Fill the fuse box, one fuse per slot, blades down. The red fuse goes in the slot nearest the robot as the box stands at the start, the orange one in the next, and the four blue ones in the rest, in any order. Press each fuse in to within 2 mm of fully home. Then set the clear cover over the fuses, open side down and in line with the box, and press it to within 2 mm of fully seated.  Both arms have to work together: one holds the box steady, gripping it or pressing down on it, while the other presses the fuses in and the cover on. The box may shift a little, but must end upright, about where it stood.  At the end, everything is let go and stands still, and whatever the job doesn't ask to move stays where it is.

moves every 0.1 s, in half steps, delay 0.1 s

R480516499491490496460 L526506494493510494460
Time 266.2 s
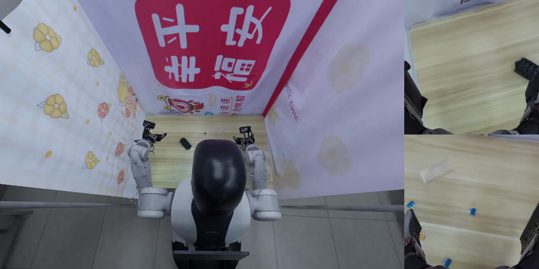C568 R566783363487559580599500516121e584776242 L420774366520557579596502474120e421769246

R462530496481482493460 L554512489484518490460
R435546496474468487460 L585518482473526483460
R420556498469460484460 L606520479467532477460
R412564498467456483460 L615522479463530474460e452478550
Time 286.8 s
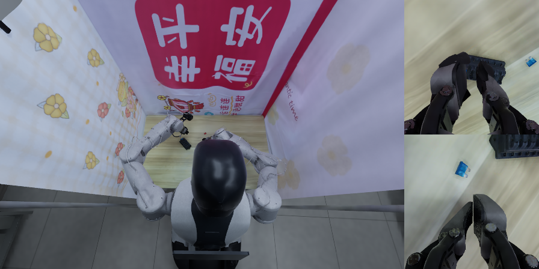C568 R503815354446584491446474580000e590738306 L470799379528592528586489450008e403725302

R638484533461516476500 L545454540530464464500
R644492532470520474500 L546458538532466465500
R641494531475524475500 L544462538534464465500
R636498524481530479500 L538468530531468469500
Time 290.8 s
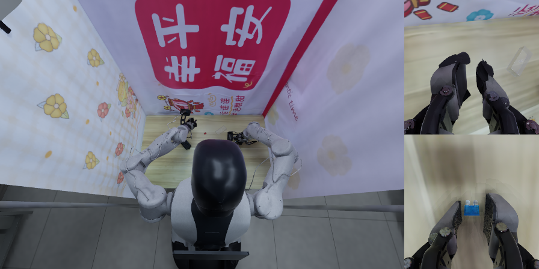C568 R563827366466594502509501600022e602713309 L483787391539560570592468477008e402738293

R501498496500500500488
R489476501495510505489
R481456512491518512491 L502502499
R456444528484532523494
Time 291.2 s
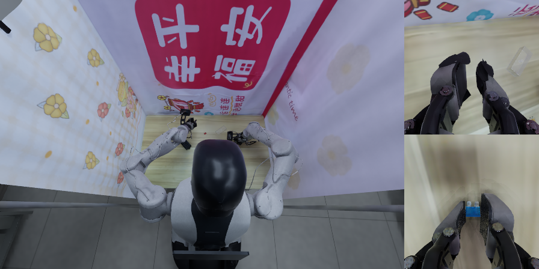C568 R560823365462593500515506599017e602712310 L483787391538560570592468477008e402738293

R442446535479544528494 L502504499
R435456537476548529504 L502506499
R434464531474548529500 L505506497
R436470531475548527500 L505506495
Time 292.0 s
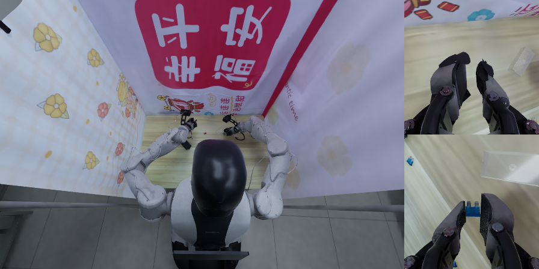C568 R533808378430571509563556554017e597718311 L484788391538560571592469477008e402739293

R437476527470548528500 L505506497
R437478527471548526500 L505508497
R435480527471548524500 L505508497
R434478525469548525500 L505508495
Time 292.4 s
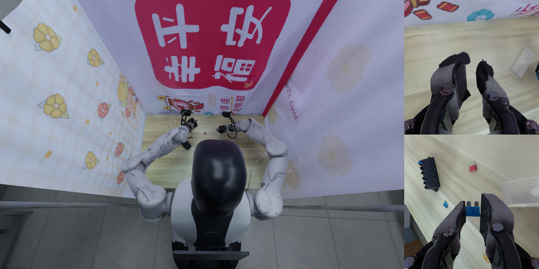C568 R521804384424561522564575516017e596723310 L484788391538560571592469477008e403739293

R436478525469548525500 L505508495
R438480526469548523500 L505508497
R436482523469546523500e492534492 L505508497
R434482523469546523500e488540491 L505506497
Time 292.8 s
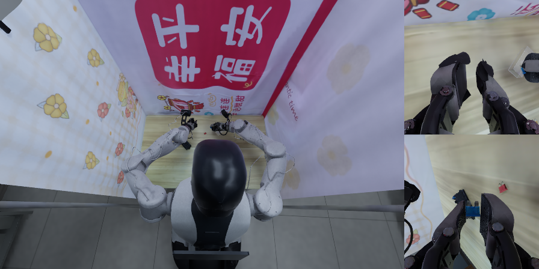C568 R510802389424556534553583482017e595727310 L484789391537560571592469477008e403739293

R434480523469548525500 L505506497
R433482520467548525500 L507508498500500502500
R435484521467546525500 L507508498
R438484517472540522500 L504506499
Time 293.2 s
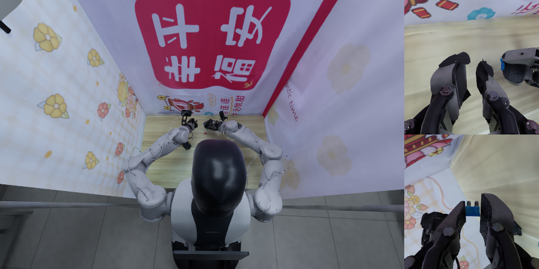C568 R496798394430553549523580445017e589734309 L485790391537560571593470477008e403740293

R444486517475536518500
R456490512481526512500
R466492506488518507500 L504502501
R484496504495508505500e486516497
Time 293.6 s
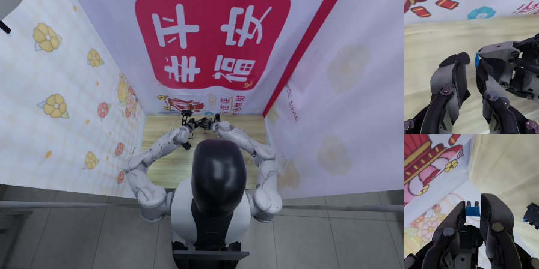C568 R489797396435554554507574434017e584738309 L485790391537560571593470477008e404740293

R493498502e495512495
R503500503
hold
hold
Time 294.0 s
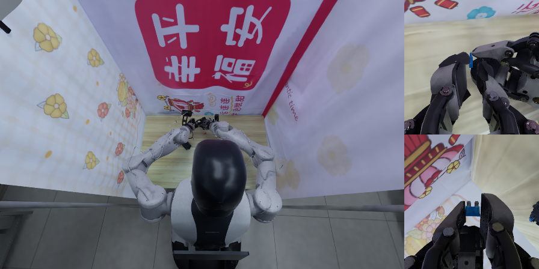C568 R488796396434553553506574433017e583739309 L485790392537560571593470477008e404740294

R503498503
R503498503
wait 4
L501506502498500500500
L504512507494500499500
L503510505
L502508507
L502510507
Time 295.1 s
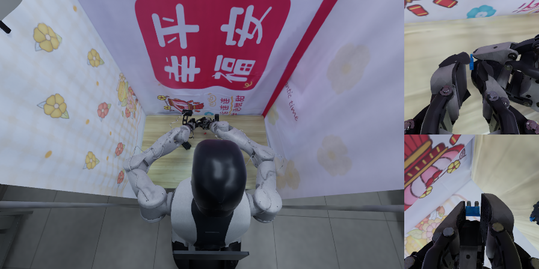C568 R488796396434553553506574433017e583739309 L486792393537562569592469478008e406740295

L504512507
L504510507498500500500
L504508507
L502508507
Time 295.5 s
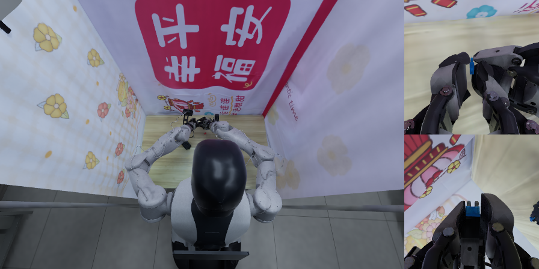C568 R488796396434553553506574433017e583739309 L486794394537562569592469478008e407741295

L501506502
hold
hold
hold
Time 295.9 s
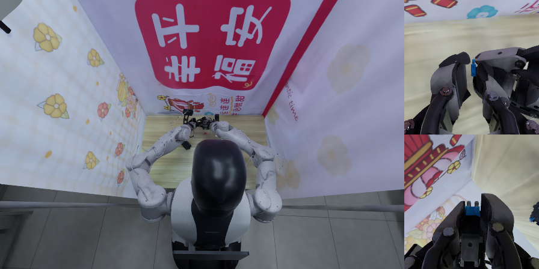C568 R488796397435553554506574433017e583739309 L487795395537562569592469478007e408741296

L500500500498500500495
L500500500498500500495
hold
hold
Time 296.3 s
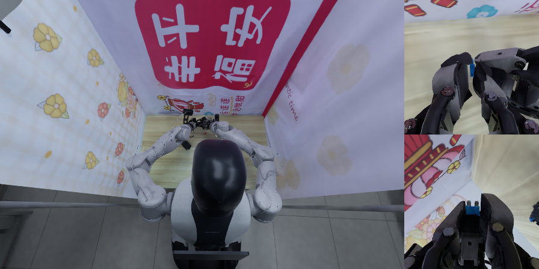C568 R488796396435553554506574433016e583739309 L487795395538562569592469478004e408741296

hold
L500500500500500500504
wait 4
R500498498500500500514
R503498497500500500507 L500500498
R514490477502502500500 L486498480494508507500
R527484457502506500500 L474498465486518513500
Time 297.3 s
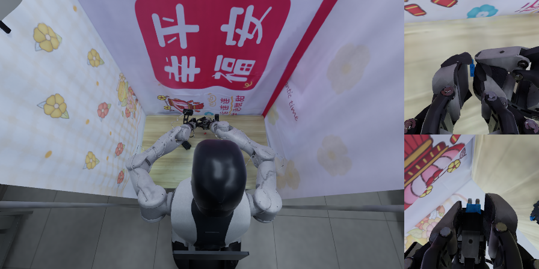C568 R489795393435553555505575434024e588740307 L486795392539566564592470475004e406738296

R522496423506510501500 L454506455480528524500
R508512397510512501500 L447514449476536529500
R486538377508506492500 L444518453475538533500
R477550381506502485500e508550459 L443522457472536536500
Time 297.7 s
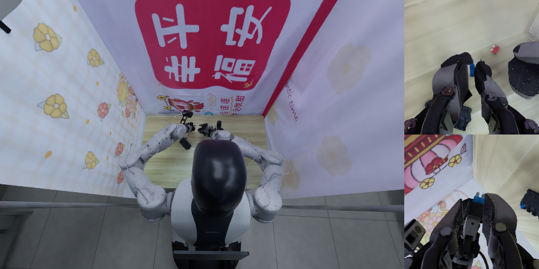C568 R491796378440550563502579439023e595744302 L478798382538581543589480458004e402731298

R466556388505496479500e489546470 L444524459474536537500
R463562394502492474500 L448526460474536537500
R455568402501484463500 L453532459474534539500
R451574407499478456500 L454534462476534539500
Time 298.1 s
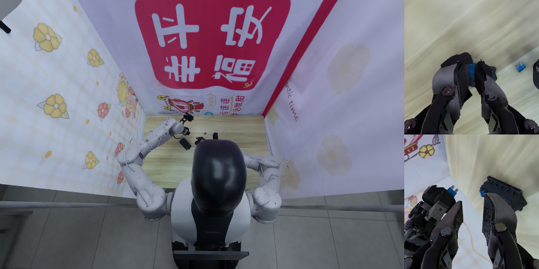C568 R483809355449561560525578443023e589750299 L466805371520597514577494436004e405725303

R454572431498478460500 L459538467479530536500e539500526
R460570453499480465500e433522504 L464542472481526534500e541504525
R476556481500490475500e450522495 L478540480486516521500
R483542494499496489500 L486536488493510513500
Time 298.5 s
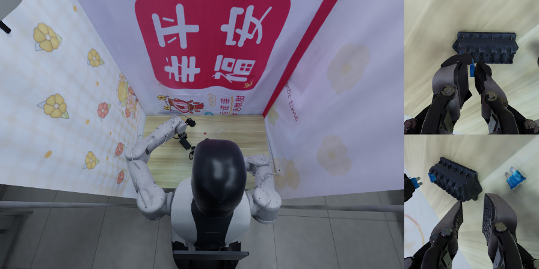C568 R476820347456571554547570446023e581753300 L461812366503600501567499425004e410725307

R495522503 L490520498499504506500
R502512500 L497510497
R502506499
R502504499
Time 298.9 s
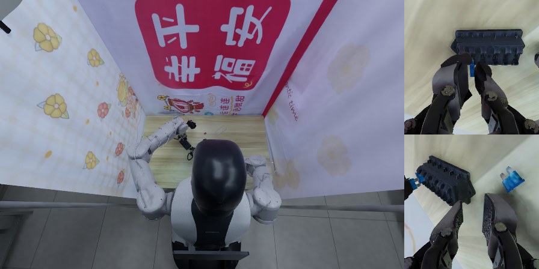C568 R475823348457572554548569446023e578754300 L460814365500600500565500424004e412726308

R500504498
R500504498
R500504498
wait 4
R493502504500500500477 L499500498500500500490
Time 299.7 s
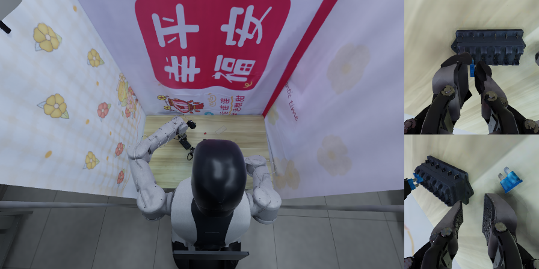C568 R475823348457572554548569446023e577754300 L460814365500600500565500424004e412726308

R485502511500500500477 L499500498502498499497
R482506514500500500488 L499504498
R486508515 L499506498
R493504513
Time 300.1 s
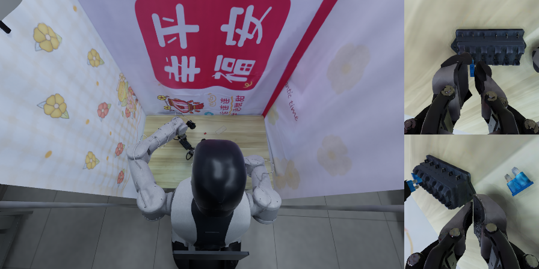C568 R472825349457573554549569446000e574754300 L460815365501600501566500425004e412725307

R496504509 L500504500e500486506
R496508507 L500506500e502484507
R497508505
R502508500 L501500502
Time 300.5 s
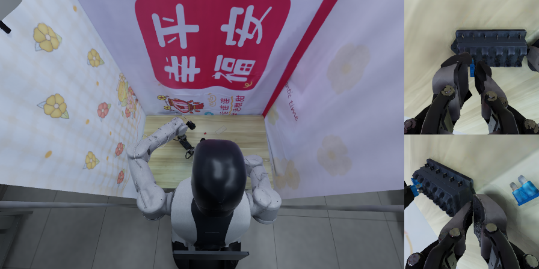C568 R471826351457572554548569446000e573754300 L459816365501600501566501425004e412724308

R505512495 L504502501
R510516492 L504502501
R510514494
R510514494
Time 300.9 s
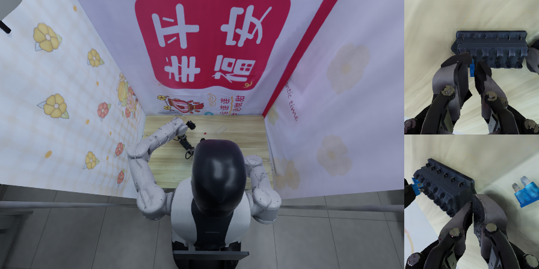C568 R471826351456571555547570447000e572755300 L459816365501600501566501425004e412724308

R510514494
R510514494
R510514494
R510514494
R510514494
R510514494
R510514494 L502502499
R510514494
R510514494
R510514494 L500502500
R510514494 L500504500
R510514494 L500508500
R510514494 L500508500
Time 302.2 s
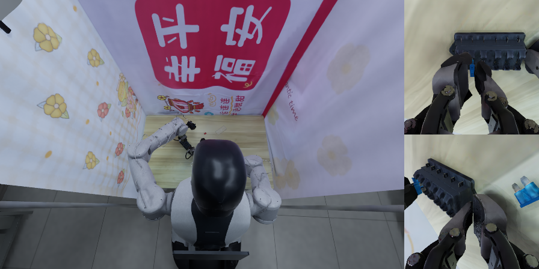C568 R471826351456571555547570447000e573755300 L460817365501600501566500425004e412724308

R510514494 L498506500e505490505
R510514494 Le505490505
R510514494
R510514494
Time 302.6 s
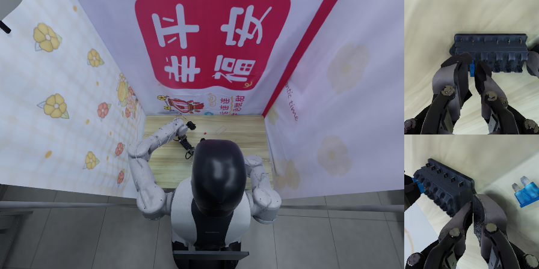C568 R471826351456571555547570447000e573755300 L460818365501600502566500425004e413723309

R510514494
R510514494
R510514494
R510514494
R510514494
R510514494 L500504500
R510514494 L500508498
R510514494 L500512498
R510514494 L501514496
R510514494 L501514494
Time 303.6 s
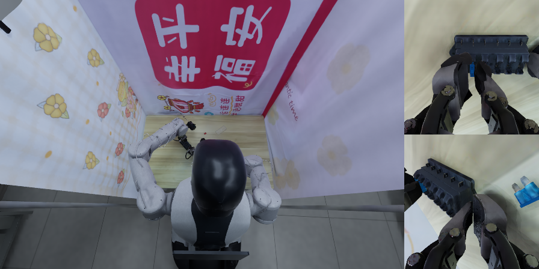C568 R471826351456571555547570447000e573755300 L460820365501600502566501425003e413724309

R510514494 L500510494
R510514494 L500512492
R510514494 L499514489
R510514494 L499514489
R510514494 L499514489
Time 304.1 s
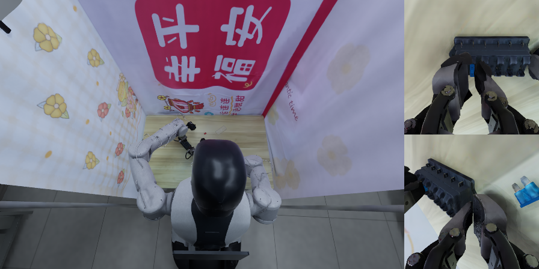C568 R471826351456571555547570447000e573755300 L460820365501600502566501425003e413724309

R510514494 L501508494
R510514494 L502500499
R510514494
R510514494
R510514494
